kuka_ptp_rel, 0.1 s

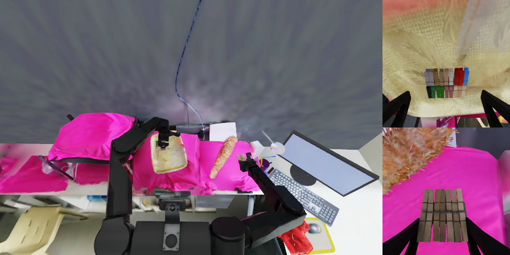R joints -45 63 73 -72 -76 2 7, 527 -439 194, 80 18 -58, 23 -97 1, 55. L joints 96 -12 -116 44 91 -54 -73, 583 126 349, 2 15 -99, -100 -8 -3, 92. Camera -74 -65 1305, 63 0 -77, 1 -100 1

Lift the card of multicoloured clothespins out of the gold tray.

R: GRIP(41.5)
L: PTP_REL {A1 -0.59, A2 0.03, A3 -0.03, A4 -0.12, A5 -0.70, A6 0.12, A7 0.65}
L: GRIP(88.1)
